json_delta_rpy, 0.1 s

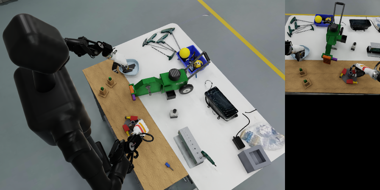R 294 -90 56, -14 86 -49, 99 7 -16, 24, tips -40 128 184, -44 174 203, -47 126 145, -65 132 133, -87 137 128. L 384 247 92, -19 -33 -92, 98 -10 -17, 30, tips 36 106 196, 39 171 208, 41 119 149, 61 124 139, 84 127 136. Camera 92 -569 1270, 24 44 -86, 87 -49 0

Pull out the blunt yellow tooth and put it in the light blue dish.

{"right": {"position": {"x": 2.4, "y": 0.8, "z": 0.0}, "rotation": {"roll": 0.2, "pitch": 0.0, "yaw": 3.0}, "grip": 0.00}, "left": {"position": {"x": -10.0, "y": -8.2, "z": 0.5}, "rotation": {"roll": 0.4, "pitch": -0.7, "yaw": -3.0}, "grip": 0.36}}
